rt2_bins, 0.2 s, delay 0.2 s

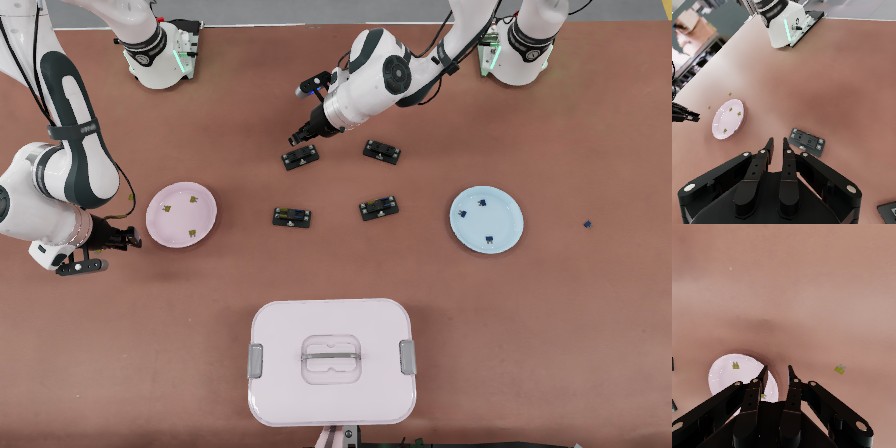R 568 -497 76, -11 15 -98, 14 -98 -16, 35. L 319 -94 144, -11 -61 -78, -69 61 -38, 18. Camera 869 28 1034, -35 -3 -94, -1 100 -2

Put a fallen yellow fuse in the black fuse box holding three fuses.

0 131 108 123 121 127 113 156 128 128 128 128 128 128 202
